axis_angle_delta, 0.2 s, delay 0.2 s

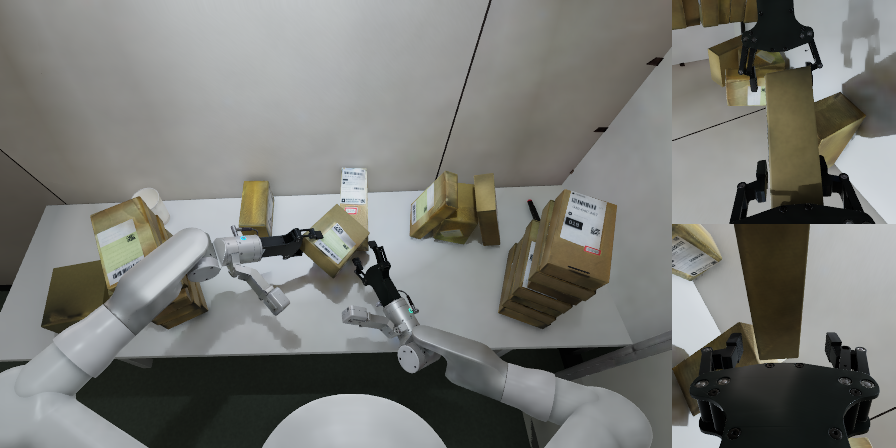R 504 -29 185, 89 46 7, 18 -49 86, 70. L 505 97 253, 37 -77 -52, -19 48 -86, 45. Camera 105 -3 1030, 50 5 -87, 2 -100 -4

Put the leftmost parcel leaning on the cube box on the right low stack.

right position: -3.8 -2.7 0.0; rotation: -0.98 -0.18 0.13 3.7; gripper: 6.4
left position: -0.6 3.2 1.7; rotation: -0.42 -0.18 0.89 4.3; gripper: 0.0
